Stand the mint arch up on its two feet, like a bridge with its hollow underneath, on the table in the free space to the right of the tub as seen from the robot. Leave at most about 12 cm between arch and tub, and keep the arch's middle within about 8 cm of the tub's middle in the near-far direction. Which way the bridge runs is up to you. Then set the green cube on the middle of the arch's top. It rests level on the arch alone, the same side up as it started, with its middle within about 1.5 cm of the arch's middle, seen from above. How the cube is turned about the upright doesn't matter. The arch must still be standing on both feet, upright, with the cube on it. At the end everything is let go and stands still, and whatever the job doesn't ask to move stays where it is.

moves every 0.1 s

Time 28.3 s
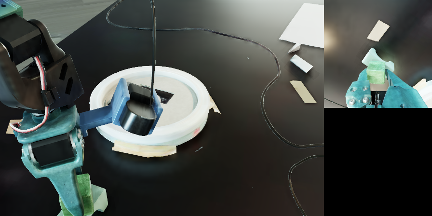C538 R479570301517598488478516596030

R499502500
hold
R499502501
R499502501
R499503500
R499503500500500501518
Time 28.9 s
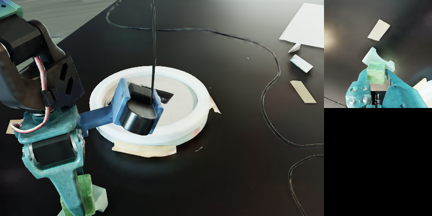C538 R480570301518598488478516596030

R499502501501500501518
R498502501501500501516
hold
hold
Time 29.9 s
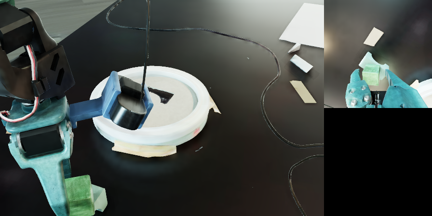C538 R475567303511599491477512597046

R492471504499500497500
R490476506498500496500
R494486504499500497500
R500493501499499497500
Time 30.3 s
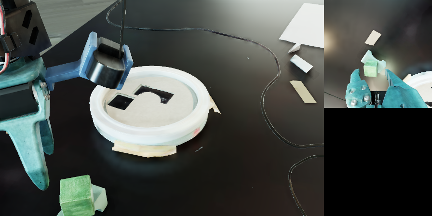C538 R473560305515598489478514597046

R500497500
R501497500
R501496500
R501496500
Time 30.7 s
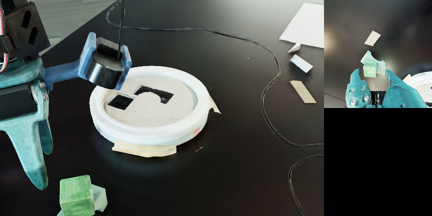C538 R473560305515598489478514597046

R501497500
R501498500
hold
hold
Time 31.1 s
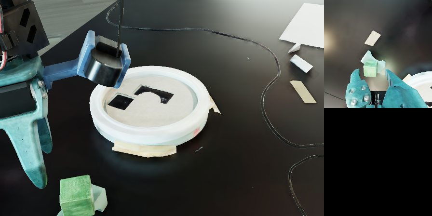C538 R472560305515598489478514597046

hold
hold
hold
hold
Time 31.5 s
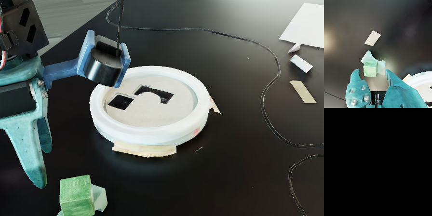C538 R472560305515598489478514596046

hold
hold
hold
hold
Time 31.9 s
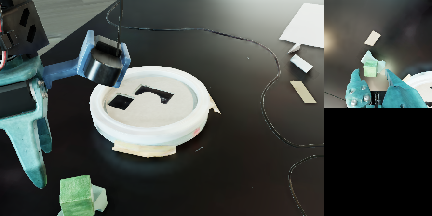C538 R472560305515598489478514596046

done
